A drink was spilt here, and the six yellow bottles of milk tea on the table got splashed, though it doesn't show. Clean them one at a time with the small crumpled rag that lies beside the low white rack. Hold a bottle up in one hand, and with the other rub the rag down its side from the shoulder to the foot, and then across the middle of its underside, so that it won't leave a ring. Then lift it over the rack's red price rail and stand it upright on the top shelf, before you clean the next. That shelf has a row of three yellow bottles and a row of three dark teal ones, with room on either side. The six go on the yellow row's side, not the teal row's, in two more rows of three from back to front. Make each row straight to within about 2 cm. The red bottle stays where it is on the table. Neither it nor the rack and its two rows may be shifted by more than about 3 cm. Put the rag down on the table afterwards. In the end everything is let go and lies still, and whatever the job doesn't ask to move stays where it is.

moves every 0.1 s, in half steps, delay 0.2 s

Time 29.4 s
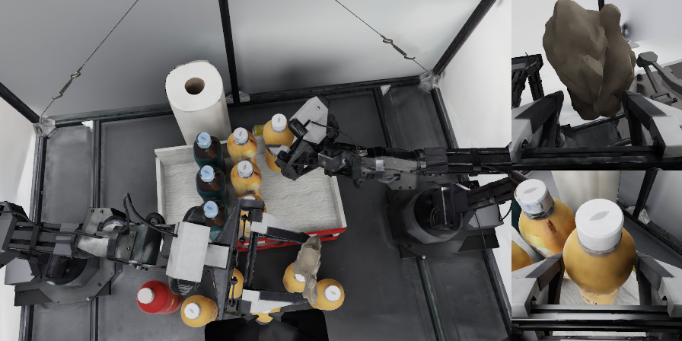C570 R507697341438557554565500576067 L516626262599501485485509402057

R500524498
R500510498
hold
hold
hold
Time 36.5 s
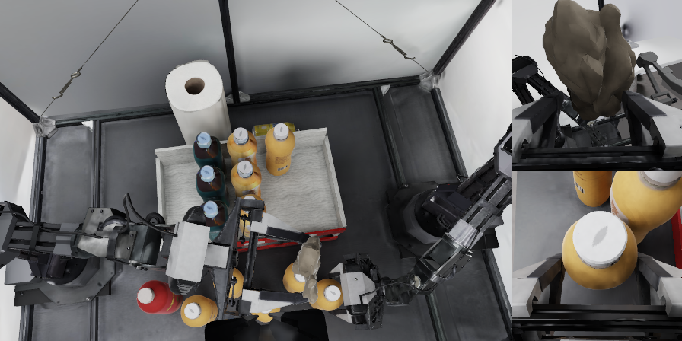C570 R535733259434575495491499600066 L516626262599501485485509402057

R500498500500500500460
R502474502
R506452503
R506398505
R504350498493502505490
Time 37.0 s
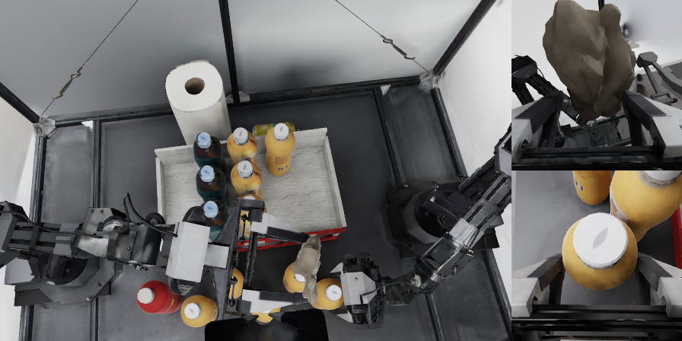C570 R536733260436577496491497600066 L516626262599501485485509402057

R503322494491506509490
R505316492491508507490
R507314493493508507490
R504312496491508507490
R504310496491508507490
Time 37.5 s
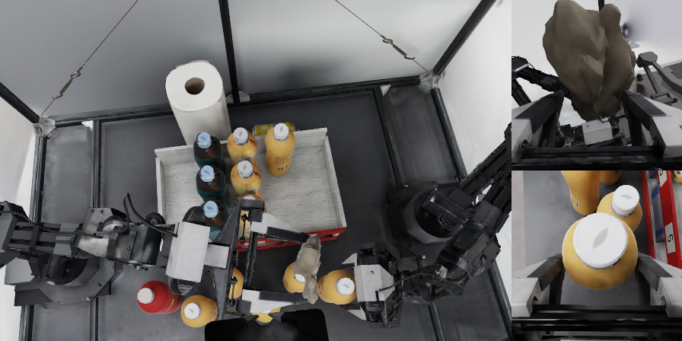C570 R538706261437578501495495600066 L516626262599501485485509402057

R502310500493508507490
R492316495495510508490
R487324489495510506490
R481340488495510506490
R479356490495510508490
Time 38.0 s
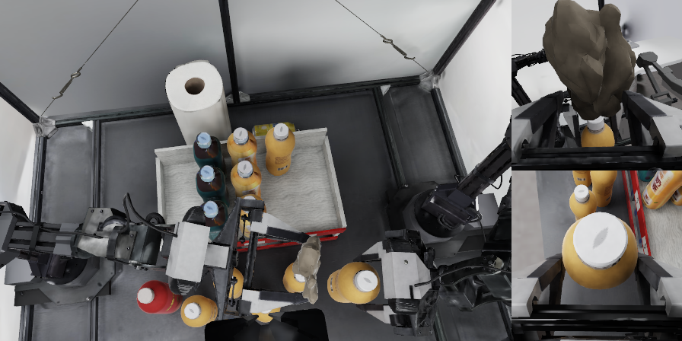C570 R538670261437577504502497600065 L516626262599501485485509402057

R483390492495508508490 L518500498500498496490
R488416499495508508490 L539500494499498494490
R494448501497504506490 L547502493
R496468502497502506490 L543502491499500494490
R498478504495502506490 L525500493
